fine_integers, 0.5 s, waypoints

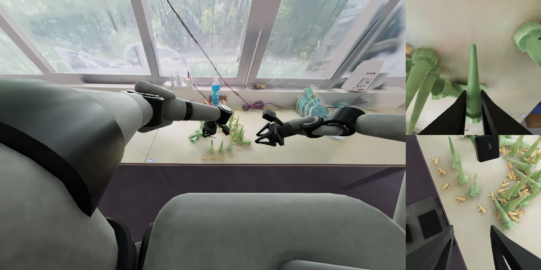R 421 -198 151, 29 61 -74, 91 -42 0, 43. L 528 44 61, 6 34 -94, -99 15 -1, 17. Base. Camera 66 57 531, 70 0 -71, 0 -100 0
42120,-19783,15110,-21996,-14061,-8593,4309,52849,4430,6077,-18629,21530,3243,1693,0,0,0

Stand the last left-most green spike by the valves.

42133,-19789,15108,-22008,-14055,-8606,4444,52105,4282,7541,-20344,22275,728,1211,0,0,-1
